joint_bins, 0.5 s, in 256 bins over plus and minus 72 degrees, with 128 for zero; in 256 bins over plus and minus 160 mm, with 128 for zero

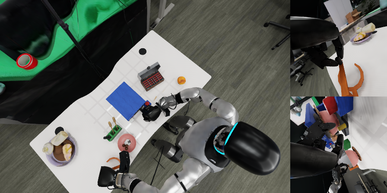R joints -49 -20 87 35 -87 7 -39, 326 42 59, 74 17 -65, -29 95 -8, 27, tips -9 68 128, 0 106 125, -44 51 62. L joints -57 81 -109 21 -33 21 32, 269 419 119, -3 17 -98, -97 -23 -1, 14, tips -14 -77 124, -12 -100 123, -52 -48 59. Camera 248 129 950, 15 -19 -97, -80 -61 0

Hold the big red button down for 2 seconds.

129 113 125 103 133 127 140 174 127 119 129 126 136 129 128 128 128 128 128 128 128 128 128 128 0 128 128 128 128 128 128 128 128 128
